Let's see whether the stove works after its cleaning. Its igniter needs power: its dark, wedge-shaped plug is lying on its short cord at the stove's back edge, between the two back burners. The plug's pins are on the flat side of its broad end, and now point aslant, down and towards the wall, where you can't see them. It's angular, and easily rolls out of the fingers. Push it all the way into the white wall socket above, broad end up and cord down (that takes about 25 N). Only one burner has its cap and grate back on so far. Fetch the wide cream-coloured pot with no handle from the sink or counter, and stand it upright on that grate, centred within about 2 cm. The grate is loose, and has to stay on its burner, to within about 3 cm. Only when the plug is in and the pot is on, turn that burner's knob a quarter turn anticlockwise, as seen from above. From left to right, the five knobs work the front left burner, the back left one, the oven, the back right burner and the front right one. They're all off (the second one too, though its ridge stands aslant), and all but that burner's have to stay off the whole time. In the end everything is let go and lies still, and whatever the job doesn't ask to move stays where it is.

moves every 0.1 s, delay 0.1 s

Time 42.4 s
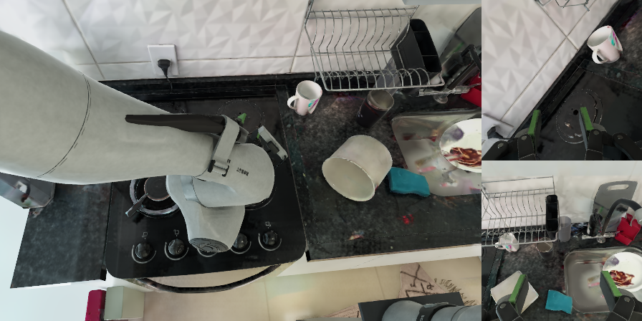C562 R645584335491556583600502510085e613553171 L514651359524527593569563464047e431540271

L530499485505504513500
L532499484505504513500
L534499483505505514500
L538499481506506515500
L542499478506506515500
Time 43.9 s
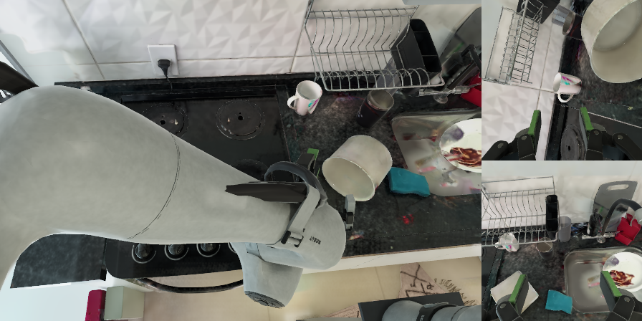C562 R645584335491556583600502510085e613553171 L553651333542524588524590464047e446547266

L533504486503506512500
L532507491502504510500
L530510496501503509500
L530512498500502508500
L524511500500501507500
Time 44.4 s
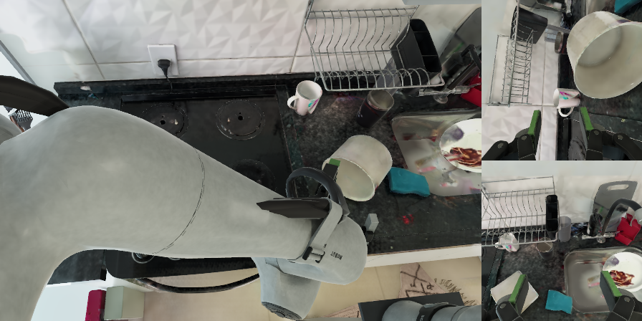C562 R645584335491556583600502510085e613553171 L564652328546524585512594468047e451551265

L521512503499500505500
L518512505499500504500
L516512506498499504500
L515511507499499503500
L514510506499499503500
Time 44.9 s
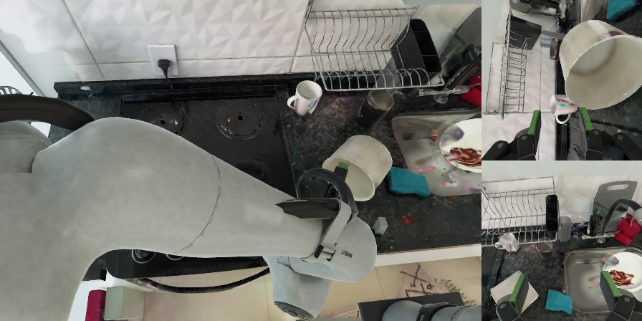C562 R645584335491556583600502510085e613553171 L569655328547524585509594468047e454556266

L513509506499500503500
L513509506499500503500
L512508506499500503500
L510505505499500503500
L508503504500500503500
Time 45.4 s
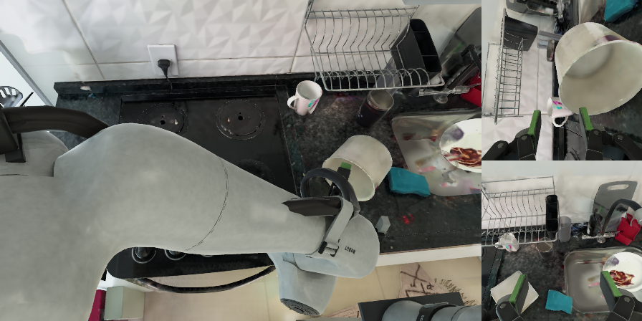C562 R645584335491556583600502510085e613553171 L572658329546525585509594467047e456560266

L507502503500500503500
L506501503500500503500
L505501503500500503500
L504501502
L502501502
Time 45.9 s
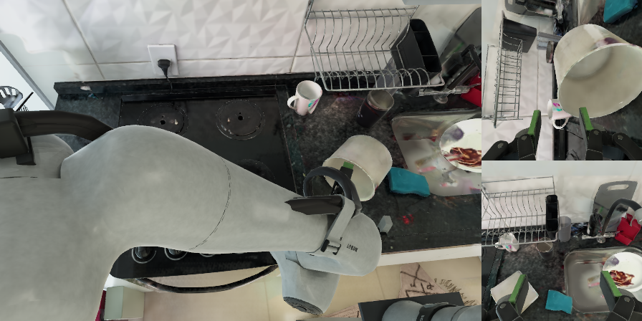C562 R645584335491556583600502510085e613553171 L573658329546525585508594468047e456561267

hold
hold
hold
hold
hold
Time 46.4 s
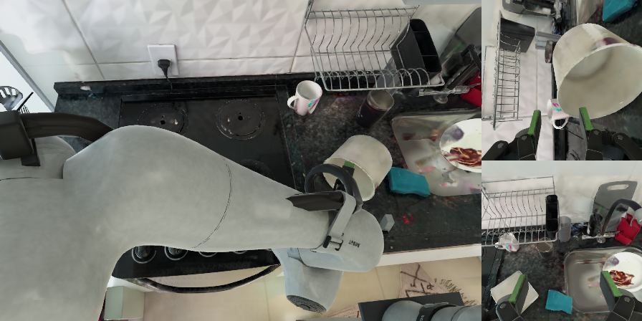C562 R645584335491556583600502510085e613553171 L574659330546526585507594468047e457562267

hold
L505502509499501500500
L511505518500503500500
L515507526500503500493
L516509530500503500493
L513508524501503500495
L512507521
